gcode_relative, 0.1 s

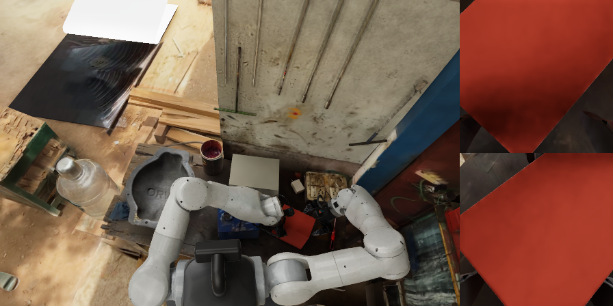R 254 -387 106, -14 51 -85, 96 26 0, 79. L 260 -253 113, 6 -33 -94, -98 -18 0, 79. Camera -99 -34 1329, 52 -1 -86, -4 -100 -1

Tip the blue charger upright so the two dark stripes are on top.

T1 G91 G1 X0.0 Y-1.9 Z4.3 A0.0 B0.0 C0.0 S79.5
T2 G91 G1 X-0.9 Y2.9 Z5.0 A0.0 B0.0 C0.0 S79.6
